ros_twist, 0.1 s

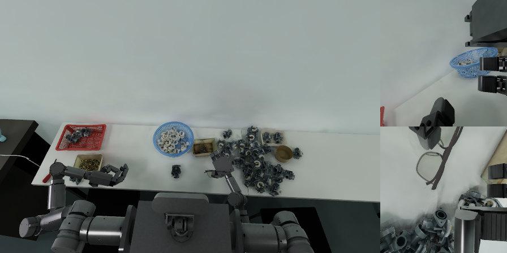R 447 -194 68, 20 -9 -98, -98 7 -21, 89, tips -60 -44 148, -87 -146 147, -62 -164 144, -6 -90 64. L 367 429 179, 94 0 -34, -1 -100 -1, 53, tips -58 80 131, -66 138 126, -44 166 129, -11 105 32. Camera -96 -32 1284, 57 3 -82, 4 -100 0

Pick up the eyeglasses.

right_twist: {linear: {x: 0.007, y: 0.011, z: 0.002}, angular: {x: -0.02, y: 0.05, z: -0.13}}
right_gripper: {position: 0.100}
right_thumb: {thumb_x: 0.000, thumb_y: 0.000, thumb_z: 0.000}
right_index: {index_x: 0.000, index_y: 0.000, index_z: 0.000}
right_middle: {middle_x: 0.000, middle_y: 0.000, middle_z: 0.000}
right_ring: {ring_x: 0.000, ring_y: 0.000, ring_z: 0.000}
left_twist: {linear: {x: 0.000, y: 0.000, z: 0.000}, angular: {x: 0.00, y: 0.00, z: 0.00}}
left_gripper: {position: 0.056}
left_thumb: {thumb_x: 0.000, thumb_y: 0.000, thumb_z: 0.000}
left_index: {index_x: 0.000, index_y: 0.000, index_z: 0.000}
left_middle: {middle_x: 0.000, middle_y: 0.000, middle_z: 0.000}
left_ring: {ring_x: 0.000, ring_y: 0.000, ring_z: 0.000}
